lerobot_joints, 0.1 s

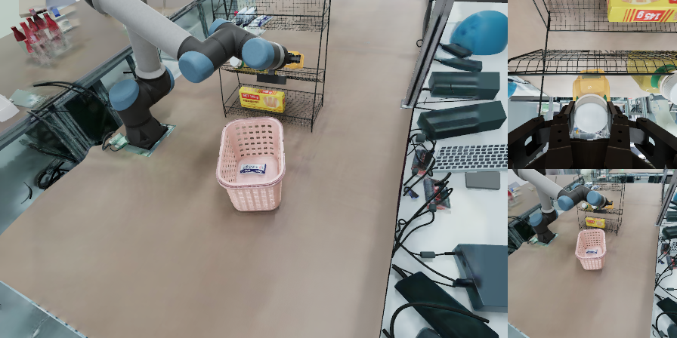R joints -187 -77 101 -97 -31 70, 548 278 277, -4 87 -49, -100 -5 0, 36. Camera 883 -595 763, -35 56 -75, 90 42 -11
{"j1.pos": -187.3, "j2.pos": -77.3, "j3.pos": 101.5, "j4.pos": -97.0, "j5.pos": -31.2, "j6.pos": 70.1, "grip.pos": 42}

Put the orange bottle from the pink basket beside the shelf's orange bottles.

{"j1.pos": -186.4, "j2.pos": -77.4, "j3.pos": 101.9, "j4.pos": -101.0, "j5.pos": -35.3, "j6.pos": 73.9, "grip.pos": 0}
